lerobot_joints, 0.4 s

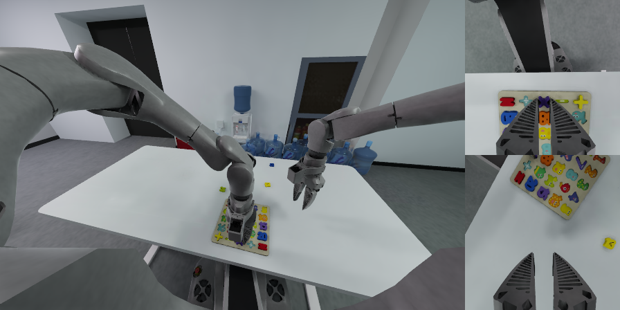R joints 35 -59 -138 -116 18 -26 60, 198 -267 86, 0 0 -100, 94 34 0, 44. L joints -24 17 130 -117 5 -7 -51, 76 2 22, 0 0 -100, 23 97 0, 25. Base. Camera -238 26 581, 87 0 -50, 0 -100 -1
{"right_j1.pos": 35.0, "right_j2.pos": -59.4, "right_j3.pos": -138.3, "right_j4.pos": -115.8, "right_j5.pos": 18.3, "right_j6.pos": -26.1, "right_j7.pos": 60.4, "right_grip.pos": 37, "left_j1.pos": -23.7, "left_j2.pos": 16.7, "left_j3.pos": 130.4, "left_j4.pos": -117.4, "left_j5.pos": 5.3, "left_j6.pos": -7.1, "left_j7.pos": -50.9, "left_grip.pos": 21, "forward.pos": 0.0, "left.pos": 0.0, "turn_left.pos": 0.0}

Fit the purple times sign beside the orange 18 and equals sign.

{"right_j1.pos": 35.0, "right_j2.pos": -59.4, "right_j3.pos": -138.3, "right_j4.pos": -115.8, "right_j5.pos": 18.3, "right_j6.pos": -26.1, "right_j7.pos": 60.4, "right_grip.pos": 38, "left_j1.pos": -23.9, "left_j2.pos": 16.7, "left_j3.pos": 130.5, "left_j4.pos": -117.9, "left_j5.pos": 5.3, "left_j6.pos": -6.7, "left_j7.pos": -51.0, "left_grip.pos": 30, "forward.pos": 0.0, "left.pos": -0.1, "turn_left.pos": 0.0}
